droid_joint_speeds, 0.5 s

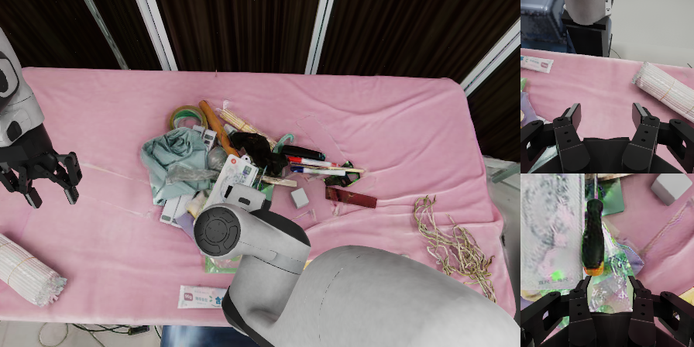R joints 18 16 17 -140 -41 157 44, 407 44 71, 20 -7 -98, -29 -96 1, 41. L joints 13 12 6 -113 3 90 142, 407 409 233, -56 -12 -82, -20 98 0, 59. Camera 252 5 859, 36 2 -93, 8 -100 1

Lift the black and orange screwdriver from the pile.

[0.04, 0.07, -0.05, 0.02, -0.09, 0.04, 0.08, 0.52, 0.00, 0.00, 0.00, 0.00, 0.00, 0.00, 0.00, 0.30]
